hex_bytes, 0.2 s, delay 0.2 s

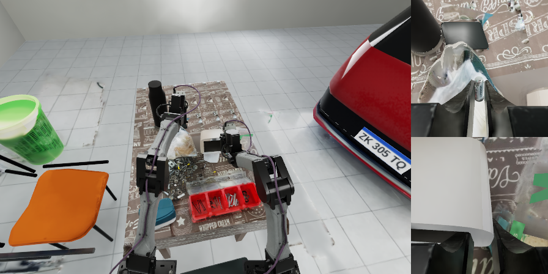R 133 806 668, -12 45 88, 99 -2 14, 18. L -107 695 744, -1 54 84, 100 -2 2, 11. Camera 867, 3 75 66, 100 -3 0

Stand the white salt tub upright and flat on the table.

7FF7B17917ED67980FFFF800800800800800800FFF
